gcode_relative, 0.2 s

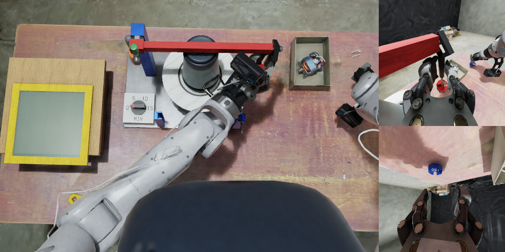R 510 -489 84, 44 -36 -82, 63 77 -1, 63. L 503 -163 244, 76 -64 0, -64 -76 0, 15. Camera 188 23 1067, 17 0 -98, 3 -100 0

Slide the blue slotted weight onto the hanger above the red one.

T1 G91 G1 X1.1 Y-6.6 Z-0.8 A-0.2 B-0.2 C-2.6 S64.5
T2 G91 G1 X0.0 Y0.0 Z0.0 A0.0 B0.0 C0.0 S0.0
